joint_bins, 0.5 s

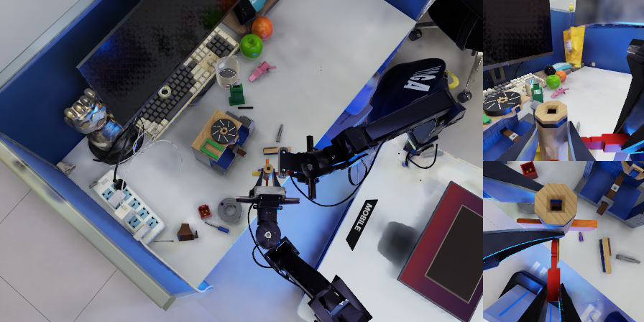R joints 55 100 94 -56 14 20, 288 19 199, 43 23 -87, 49 -87 1, 10. L joints -21 92 34 60 42 2, 349 57 209, 48 -88 1, -88 -48 -2, 26. Camera 269 337 1332, 14 -23 -96, -86 -50 0

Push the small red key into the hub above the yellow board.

126 131 132 128 125 127 0 128 128 128 128 128 128 35
